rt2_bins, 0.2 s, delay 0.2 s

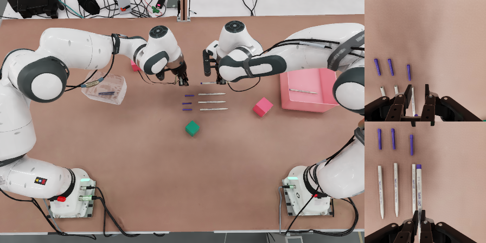R 484 -160 93, -2 2 -100, 100 4 -2, 9. L 486 4 89, -1 -28 -96, 100 2 -2, 27. Camera -93 21 1040, 36 0 -93, -1 -100 -1

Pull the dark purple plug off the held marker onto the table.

0 128 127 128 128 127 128 255 128 118 124 127 129 128 180
